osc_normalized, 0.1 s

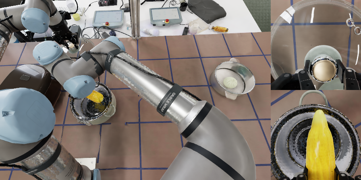R 437 261 214, 0 1 -100, 87 -50 0, 39. L 720 377 241, 0 0 -100, 1 -100 0, 47. Camera 182 -2 803, 40 3 -91, -2 -100 -4

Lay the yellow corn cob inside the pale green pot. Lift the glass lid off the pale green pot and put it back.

[0.002, 0.000, -0.001, 0.000, 0.000, 0.000, 1.00, 0.000, 0.000, 0.000, 0.000, 0.000, 0.000, 0.86]
